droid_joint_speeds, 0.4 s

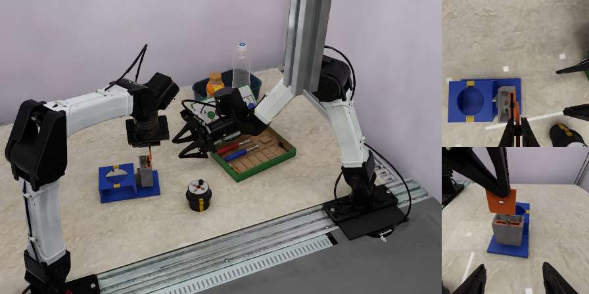R joints 41 115 57 34 -45 -19, 297 9 101, 4 96 -28, 100 -3 3, 62. L joints -55 102 87 -54 -21 -41, 281 94 158, 48 -8 -87, -18 -98 -1, 7. Camera -643 245 909, 72 -27 -64, -36 -93 -1

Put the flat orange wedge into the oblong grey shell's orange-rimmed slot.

[0.00, 0.01, 0.00, 0.01, -0.01, 0.02, 0.34, 0.00, 0.00, -0.10, 0.11, 0.01, 0.01, 1.00]
